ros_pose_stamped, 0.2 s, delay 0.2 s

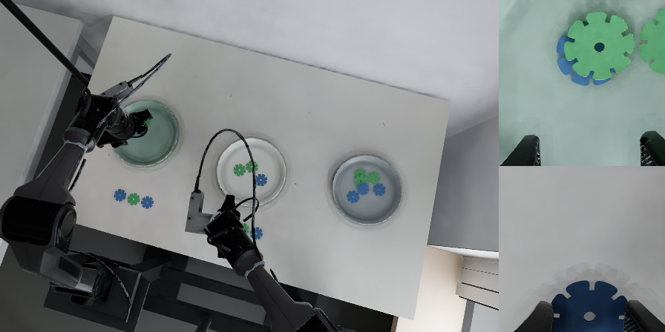R 208 24 39, 0 1 -100, 99 17 0, 31. L 354 327 53, -2 1 -100, 76 -66 -2, 43. Camera 224 -37 986, 15 6 -99, 29 -96 -1
right_pose: {position: {x: 0.2077, y: 0.0236, z: 0.0386}, orientation: {x: -0.646, y: -0.763, z: -0.002, w: 0.003}}
right_gripper: {position: 0.0311}
left_pose: {position: {x: 0.3541, y: 0.3272, z: 0.0526}, orientation: {x: -0.910, y: -0.415, z: 0.007, w: 0.009}}
left_gripper: {position: 0.0427}

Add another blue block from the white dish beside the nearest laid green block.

right_pose: {position: {x: 0.2085, y: 0.0234, z: 0.0165}, orientation: {x: -0.648, y: -0.762, z: 0.001, w: 0.006}}
right_gripper: {position: 0.0248}
left_pose: {position: {x: 0.3802, y: 0.3416, z: 0.0650}, orientation: {x: -0.922, y: -0.387, z: 0.004, w: 0.001}}
left_gripper: {position: 0.0430}
